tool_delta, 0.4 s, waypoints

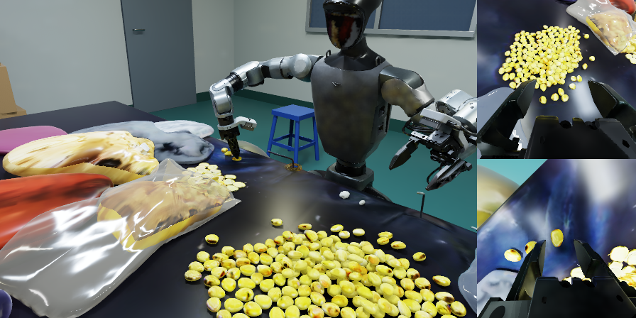R -10 409 1035, 25 97 2, 12 -1 -99, 44. L 326 274 583, -76 59 -27, -37 -5 93, 82. Camera 438, 0 38 92, 100 0 0

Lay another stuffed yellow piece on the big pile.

R497495516502501499469 L500500500
